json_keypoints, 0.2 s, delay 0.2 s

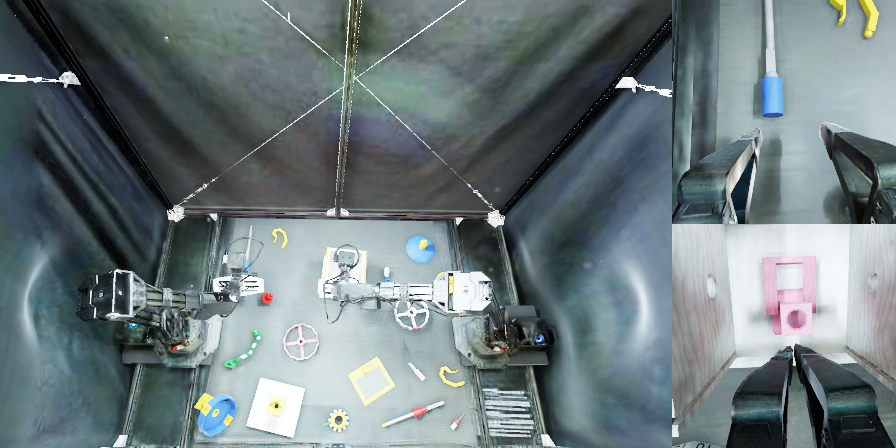R 138 -15 57, 35 -4 -94, -9 -100 1, 0. L 183 302 61, 67 -2 -74, -1 -100 3, 45. Camera -230 48 1236, 46 -3 -89, 0 -100 3
{"right": {"points": [96.4, -10.7, 169.7, 139.1, -5.2, 57.2, 137.3, -25.2, 57.4]}, "left": {"points": [102.0, 305.1, 149.8, 182.4, 269.5, 61.8, 182.7, 335.0, 60.0]}}

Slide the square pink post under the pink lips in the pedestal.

{"right": {"points": [102.7, -12.1, 174.1, 146.1, -6.5, 62.0, 144.3, -26.4, 62.0]}, "left": {"points": [101.9, 305.3, 149.7, 182.3, 269.6, 61.7, 182.7, 335.0, 59.9]}}
